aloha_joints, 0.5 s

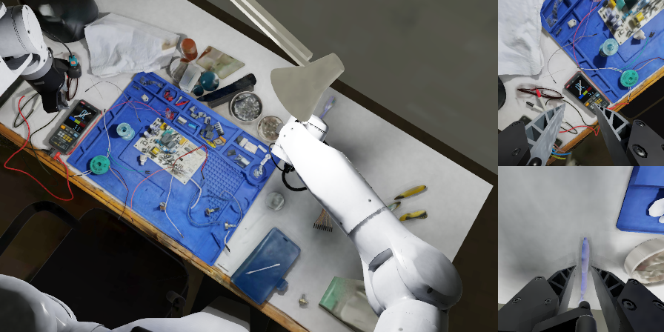R joints -41 -74 14 -67 -64 -19 66, 489 -48 13, 33 -6 -94, 20 98 1, 22. L joints 14 -17 8 -70 -12 27 -67, 370 507 118, -3 4 -100, -85 -53 0, 44. Camera 155 -15 965, 24 8 -97, 33 -94 0
[0.251, -0.290, 0.142, -1.230, -0.217, 0.473, -1.163, 0.53, -0.721, -1.297, 0.242, -1.175, -1.120, -0.335, 1.157, 0.26]

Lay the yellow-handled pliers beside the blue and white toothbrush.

[0.251, -0.290, 0.142, -1.230, -0.217, 0.473, -1.163, 0.55, -0.705, -1.270, 0.259, -1.244, -1.089, -0.338, 1.216, 0.63]
